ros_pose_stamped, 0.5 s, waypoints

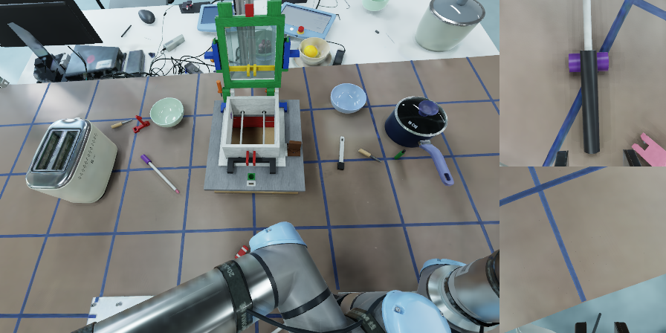R -64 -761 340, -3 -1 -100, -32 -95 2, 20. L 94 -162 143, -8 15 -99, 88 47 0, 37. Camera 182 -28 795, 41 4 -91, -2 -100 -6
right_pose: {position: {x: -0.0636, y: -0.7607, z: 0.3397}, orientation: {x: 0.986, y: -0.164, z: -0.013, w: 0.008}}
right_gripper: {position: 0.0202}
left_pose: {position: {x: 0.0939, y: -0.1617, z: 0.1428}, orientation: {x: -0.513, y: -0.854, z: -0.044, w: 0.073}}
left_gripper: {position: 0.0369}

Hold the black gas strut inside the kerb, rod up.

right_pose: {position: {x: -0.0639, y: -0.7609, z: 0.3395}, orientation: {x: 0.986, y: -0.165, z: -0.013, w: 0.008}}
right_gripper: {position: 0.0197}
left_pose: {position: {x: 0.0719, y: -0.1216, z: 0.0463}, orientation: {x: -0.512, y: -0.855, z: -0.044, w: 0.070}}
left_gripper: {position: 0.0364}
